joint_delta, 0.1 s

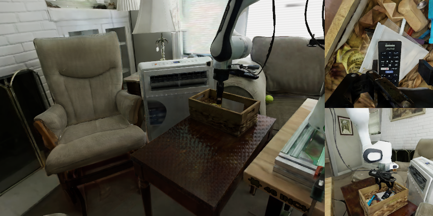R joints -24 35 7 -134 -2 167 -47, 460 -119 111, -2 8 -100, -53 85 8, 65. Camera -20 682 523, 68 -59 -44, -68 -73 -7

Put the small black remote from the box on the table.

R512561489531495538503501
